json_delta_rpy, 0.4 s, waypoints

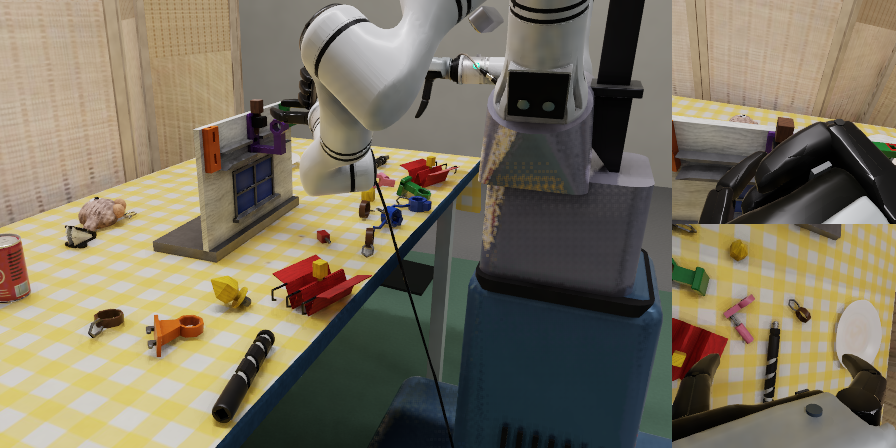R 340 -392 188, 46 34 -82, 87 4 50, 104, tips -5 40 132, -5 160 141, -14 89 85, -32 88 81, -51 93 79. L 420 12 228, 98 -6 -21, -2 -99 16, 27, tips 13 71 134, 16 121 140, 20 86 84, 37 87 77, 56 94 73. Camera -49 878 391, 36 -86 -35, -92 -39 0

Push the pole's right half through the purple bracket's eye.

{"right": {"thumb": {"thumb_x": 0.0, "thumb_y": -0.1, "thumb_z": 0.0}, "index": {"index_x": 0.0, "index_y": 0.1, "index_z": 0.0}}, "left": {"position": {"x": 1.1, "y": 0.8, "z": 3.2}, "rotation": {"roll": 0.1, "pitch": -0.3, "yaw": 0.3}, "grip": 0.32, "thumb": {"thumb_x": 0.0, "thumb_y": 0.3, "thumb_z": -0.1}, "index": {"index_x": 0.0, "index_y": -0.3, "index_z": -0.1}}}
